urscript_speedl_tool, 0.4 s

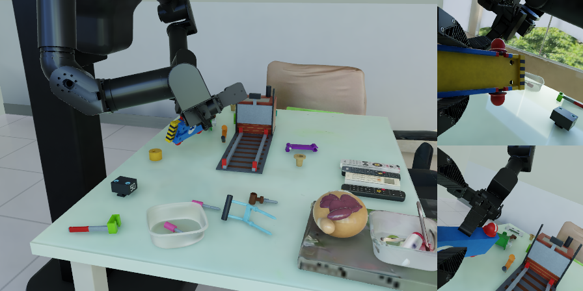R -65 349 1202, -9 22 97, 42 89 -16, 83. L -85 421 1254, 24 25 -94, -33 93 16, 68. Camera 556, 0 37 93, 100 0 0

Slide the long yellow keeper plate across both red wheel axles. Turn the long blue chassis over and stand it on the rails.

speedl(in_tool([0.000, 0.000, 0.000, 0.00, 0.00, 0.00]), a=5) # right
rq_move(52) # right
speedl(in_tool([0.001, -0.048, -0.016, 0.40, 0.10, 0.57]), a=5) # left
rq_move(189) # left
